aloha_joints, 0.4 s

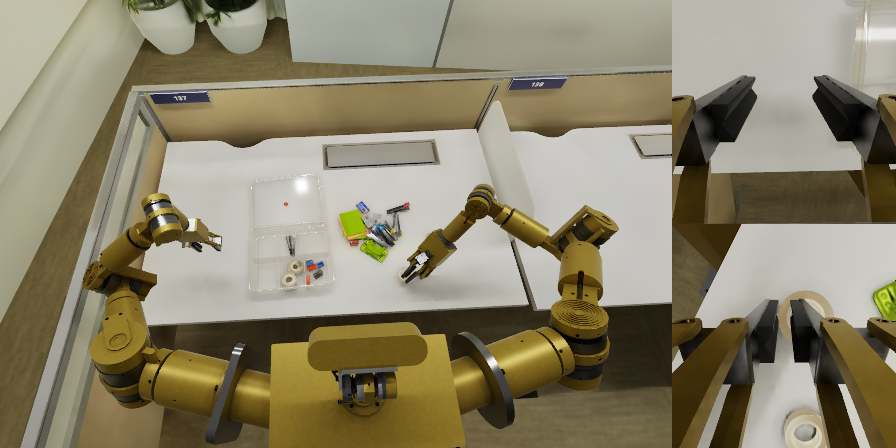R joints -40 43 36 -94 86 85 -63, 327 -223 55, -20 39 -90, 90 44 -1, 10. L joints 25 46 -44 -108 -70 117 -65, 432 443 152, 13 -1 -99, -1 -100 1, 51. Camera -86 43 1266, 46 -2 -89, -5 -100 -1
[0.445, 0.804, -0.762, -1.887, -1.229, 2.037, -1.134, 0.56, -0.703, 0.753, 0.636, -1.633, 1.508, 1.492, -1.106, 0.11]

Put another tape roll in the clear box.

[0.445, 0.804, -0.762, -1.887, -1.229, 2.037, -1.134, 0.57, -0.620, 0.739, 0.659, -1.677, 1.563, 1.563, -1.047, 0.00]
